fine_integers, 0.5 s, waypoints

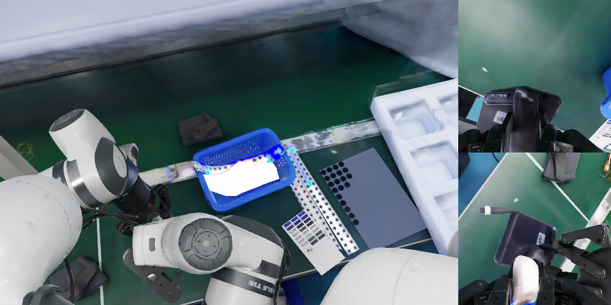R 290 195 205, 33 19 -92, 76 53 38, 28. L 339 218 151, -37 -25 -89, 54 -84 1, 37. Camera 37 141 1045, 44 -13 -89, -29 -96 0
28960,19516,20501,13516,25570,4820,2842,33881,21760,15060,28134,8179,-6628,3670

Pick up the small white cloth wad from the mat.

29725,18198,20438,13483,25489,4721,42,33547,22164,15008,28178,8110,-6752,0
